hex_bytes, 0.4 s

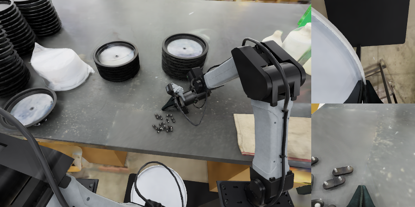R 31 560 392, -89 42 -18, -17 6 98, 0. L -15 618 -17, 3 100 -2, -17 -1 -99, 4. Camera 577, -1 80 60, 100 2 0

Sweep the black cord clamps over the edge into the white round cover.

7F77FF7FF8027FF815FFF81C51779C8007FC7EFFFF
